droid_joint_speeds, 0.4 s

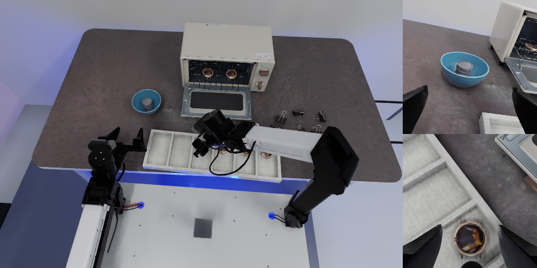R joints 54 92 55 -15 3 1, 247 23 70, 37 47 -80, 78 -62 0, 58. L joints 0 0 0 -10 8 -12, 235 278 119, 98 -14 -17, -10 -97 21, 88. Camera -175 11 857, 49 2 -87, 6 -100 2

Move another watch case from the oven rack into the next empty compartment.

[-0.20, 0.17, 0.18, 0.19, 0.17, 0.10, 0.34, 0.00, 0.00, 0.00, 0.00, 0.00, 0.00, 0.00]
